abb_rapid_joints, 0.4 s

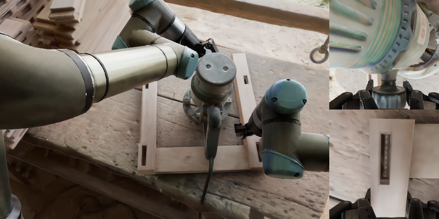R joints 90 -79 136 -158 -90 -8, 440 -174 29, 19 1 -98, -15 99 -2, 51. L joints 64 -58 94 -144 -126 -31, 619 -24 132, -5 -63 -78, -2 78 -63, 52. Camera 71 -1 768, 50 14 -85, 14 -99 -8
T_ROB_R: MoveAbsJ [89.7,-79.3,136.1,-158.1,-90.2,-8.2], vmax, fine, tool0;
T_ROB_R: g_MoveTo 51.0;
T_ROB_L: MoveAbsJ [63.6,-57.7,93.8,-143.6,-126.1,-31.1], vmax, fine, tool0;
T_ROB_L: g_MoveTo 52.5;

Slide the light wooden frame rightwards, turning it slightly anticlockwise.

T_ROB_R: MoveAbsJ [88.2,-79.4,135.8,-158.2,-89.7,-10.2], vmax, fine, tool0;
T_ROB_R: g_MoveTo 10.6;
T_ROB_L: MoveAbsJ [63.1,-56.9,92.8,-143.7,-126.0,-31.8], vmax, fine, tool0;
T_ROB_L: g_MoveTo 13.3;
